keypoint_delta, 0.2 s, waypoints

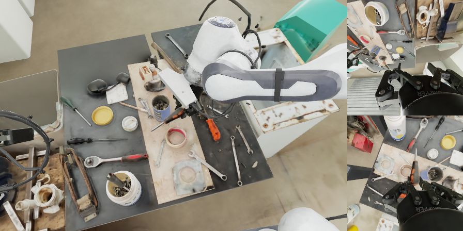R 26 667 361, -25 95 -20, -59 2 81, 32. L -375 462 187, -5 88 47, -99 0 -12, 88. Camera 843, 0 89 46, 100 0 0

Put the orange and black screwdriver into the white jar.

R421444416553514586580512523
